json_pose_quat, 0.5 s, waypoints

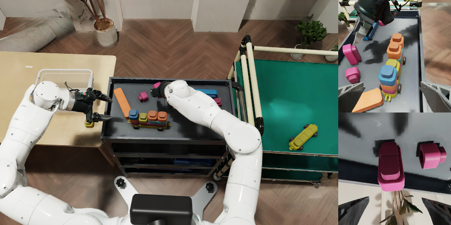R 652 42 210, 59 34 -73, -43 90 7, 62. L 470 243 298, 16 -77 -62, -98 -17 -4, 67. Camera 8 -3 1199, 45 0 -89, 4 -100 3
{"right": {"position": [0.652, 0.042, 0.210], "rotation": [0.350, -0.192, 0.910, 0.111], "gripper": 0.062}, "left": {"position": [0.470, 0.243, 0.298], "rotation": [0.268, 0.683, -0.586, 0.345], "gripper": 0.067}}

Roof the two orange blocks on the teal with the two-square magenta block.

{"right": {"position": [0.682, 0.052, 0.145], "rotation": [0.374, -0.241, 0.890, 0.098], "gripper": 0.063}, "left": {"position": [0.470, 0.244, 0.298], "gripper": 0.068}}
